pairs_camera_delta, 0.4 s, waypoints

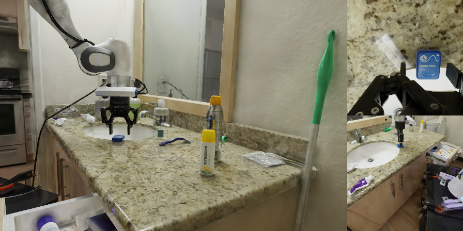R -207 67 886, -2 99 14, -100 -3 2, 66. Camera 235, 3 -99 -15

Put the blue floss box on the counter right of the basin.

position x=-6 y=+12 z=+3 rotation rx=+0.5 ry=-0.2 rz=+0.1 grip=+1
